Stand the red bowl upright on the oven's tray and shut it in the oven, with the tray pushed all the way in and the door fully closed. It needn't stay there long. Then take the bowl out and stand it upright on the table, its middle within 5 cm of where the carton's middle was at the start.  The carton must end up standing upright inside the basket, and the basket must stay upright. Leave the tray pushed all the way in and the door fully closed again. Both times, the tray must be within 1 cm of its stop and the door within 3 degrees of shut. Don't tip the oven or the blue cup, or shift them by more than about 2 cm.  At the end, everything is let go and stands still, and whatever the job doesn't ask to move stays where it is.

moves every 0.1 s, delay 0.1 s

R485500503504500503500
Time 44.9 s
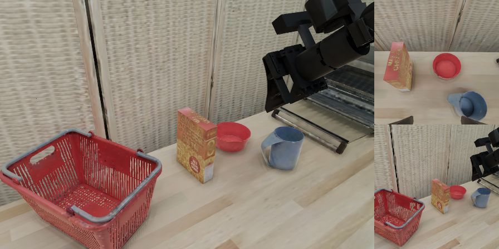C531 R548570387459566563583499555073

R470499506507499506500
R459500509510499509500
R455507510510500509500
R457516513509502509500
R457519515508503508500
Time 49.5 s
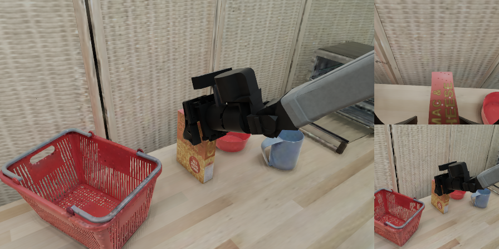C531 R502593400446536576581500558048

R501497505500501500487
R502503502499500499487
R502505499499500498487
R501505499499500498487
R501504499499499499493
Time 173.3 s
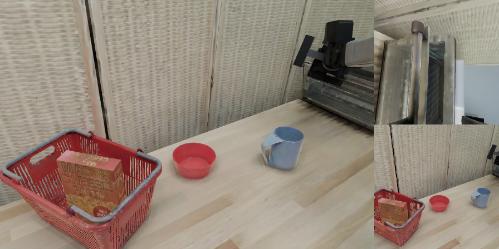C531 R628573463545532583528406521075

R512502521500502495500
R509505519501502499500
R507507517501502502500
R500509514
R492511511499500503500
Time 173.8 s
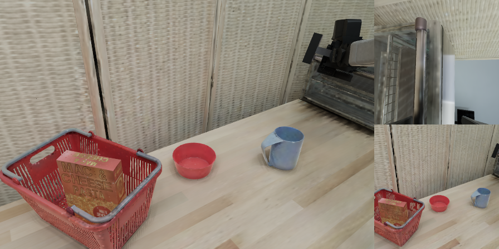C531 R637570468550527582525404516075

R478511503497497503500
R467510498496495503500
R460507492495493503500
R455503486495492502500
R451490478497492502500
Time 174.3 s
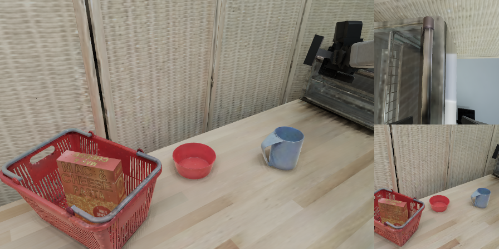C531 R635574466549530582525405520075

R454481474499492502500
R460480474500493503500
R467485477500494502500
R471493481499495502500
R472500485497495502500
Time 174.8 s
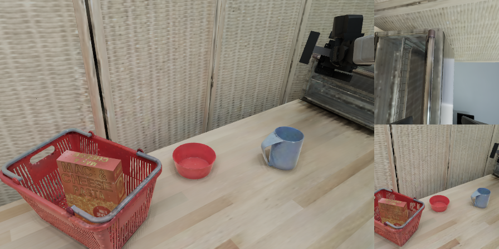C531 R627567456545529584524405520075

R473501488497495502500
R474500489497496502500
R475499489498496502500
R475498490498496502500
R475499489497496502500
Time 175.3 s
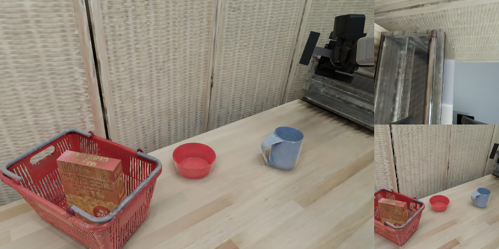C531 R625566452544530585524405522075

R476500490497496502500
R477501492497496502500
R478503494497496502500
R479505496497497502500
R479505496497497502500
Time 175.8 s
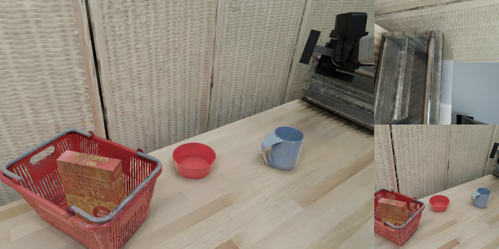C531 R624565450543530585523405521075

R479504497497497502500
R480504497497496502500
R483504497497497502500
R490505496497498502500
R497506497497500502500
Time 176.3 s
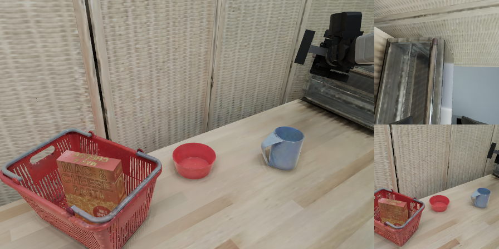C531 R619564450540530586523405523075

R500506498497500501500
R501505499
R500502500
hold
hold
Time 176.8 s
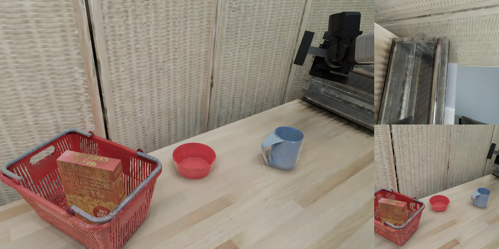C531 R619566449540533585524406525075

hold
hold
hold
hold
hold
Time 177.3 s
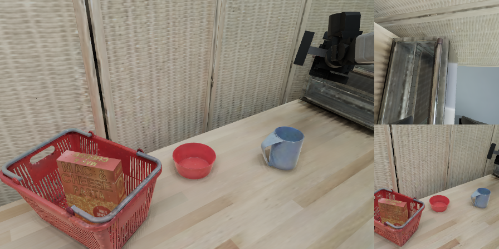C531 R619566449540533585524406525075

hold
hold
hold
hold
hold
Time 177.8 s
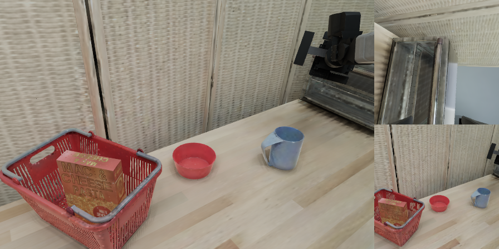C531 R619566449540533585524406525075

hold
hold
hold
hold
hold
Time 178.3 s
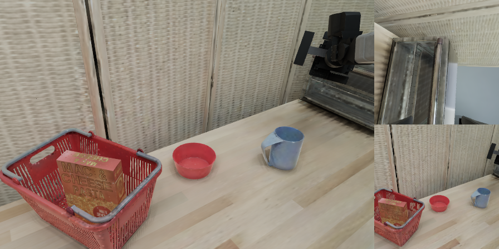C531 R619566449540533585524406525075

done
